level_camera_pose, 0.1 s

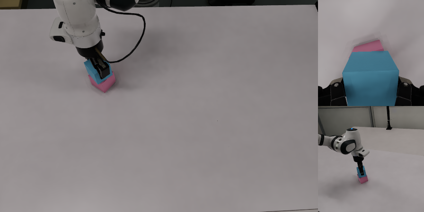R -188 749 485, -1 100 1, -62 -1 78, 59. Camera 837, 1 90 43, 100 -1 0
R453687371499600501438499578059

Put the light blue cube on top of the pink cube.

R453687371499600501438499578088
